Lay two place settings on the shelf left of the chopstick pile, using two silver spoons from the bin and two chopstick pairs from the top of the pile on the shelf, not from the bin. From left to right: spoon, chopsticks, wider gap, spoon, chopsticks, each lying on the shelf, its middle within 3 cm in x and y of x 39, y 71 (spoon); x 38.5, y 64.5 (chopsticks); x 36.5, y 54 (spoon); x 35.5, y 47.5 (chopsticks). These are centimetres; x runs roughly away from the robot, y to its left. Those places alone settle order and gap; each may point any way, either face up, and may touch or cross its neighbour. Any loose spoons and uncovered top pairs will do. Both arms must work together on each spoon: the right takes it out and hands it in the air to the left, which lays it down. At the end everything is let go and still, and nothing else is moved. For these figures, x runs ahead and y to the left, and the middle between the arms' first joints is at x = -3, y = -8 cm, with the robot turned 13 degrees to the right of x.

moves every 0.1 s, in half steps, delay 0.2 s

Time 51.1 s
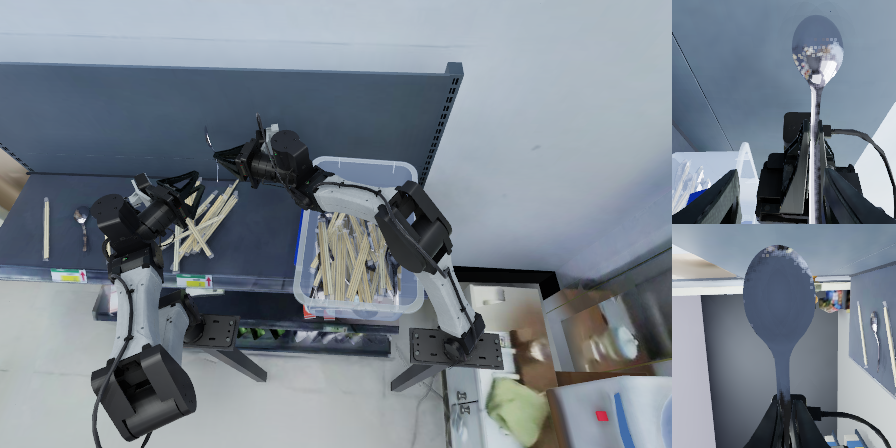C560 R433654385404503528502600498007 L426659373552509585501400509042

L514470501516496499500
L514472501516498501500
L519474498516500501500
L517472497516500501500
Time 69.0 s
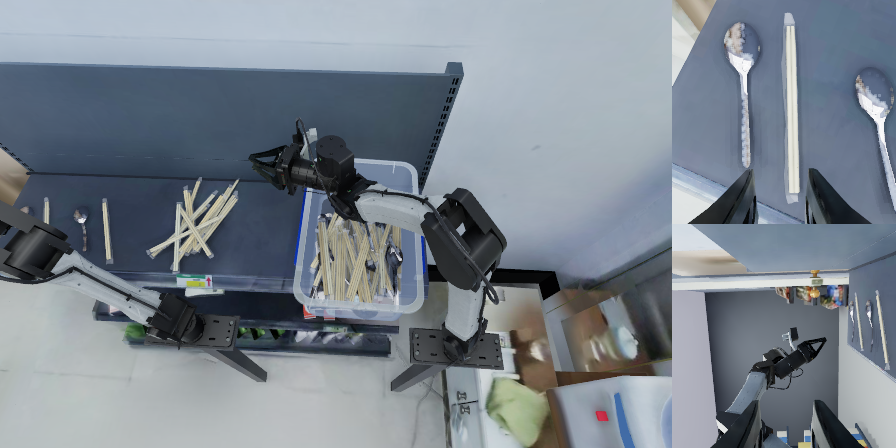C560 R455650378404502527502600498026 L301687359481584551593499536027

hold
hold
hold
hold
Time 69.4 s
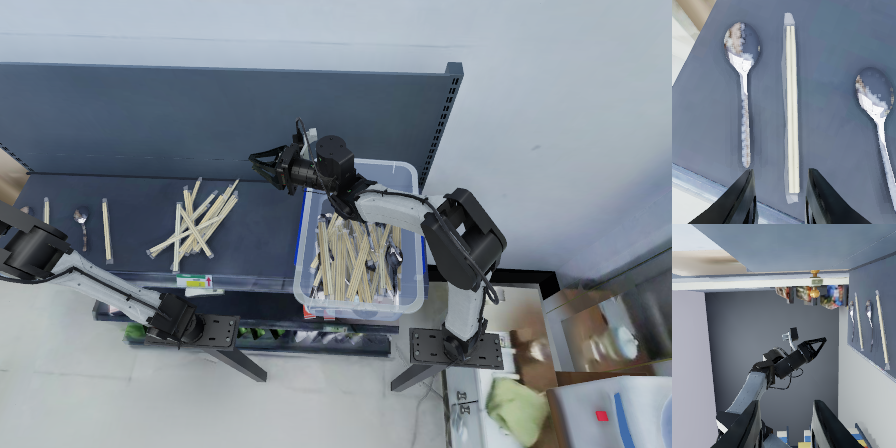C560 R455650378404502527502600498026 L301687359481584551593499536027

done
